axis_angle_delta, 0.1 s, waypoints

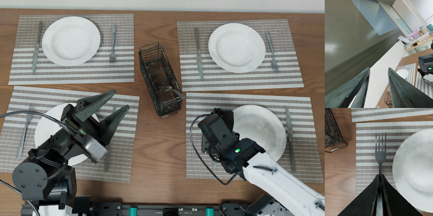R 236 -133 70, 46 -2 -89, -5 -100 -1, 6. L 214 128 409, 55 -77 32, -48 -60 -64, 39. Camera 28 50 907, 34 -2 -94, 1 -100 2

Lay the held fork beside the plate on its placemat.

right position: 1.6 0.9 -2.3; rotation: 0.87 0.03 -0.50 0.2; gripper: 0.0
left position: 0.0 0.1 0.9; rotation: 0.01 -0.64 0.77 0.9; gripper: 3.9
